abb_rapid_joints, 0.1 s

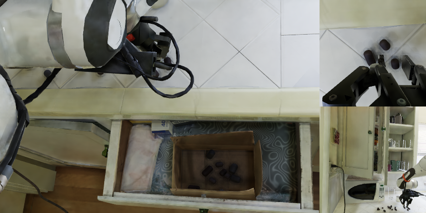R joints -5 23 -19 -112 9 134 2, 560 -242 33, -2 0 -100, 53 85 -1, 33. Camera 174 -311 711, 38 11 -92, -35 -90 -26
MoveAbsJ [-4.9,22.5,-19.4,-112.5,9.5,133.9,2.1], vmax, fine, tool0;
g_MoveTo 33.3;

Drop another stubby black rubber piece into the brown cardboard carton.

MoveAbsJ [-5.4,24.5,-18.5,-111.7,11.0,135.3,1.2], vmax, fine, tool0;
g_MoveTo 33.4;
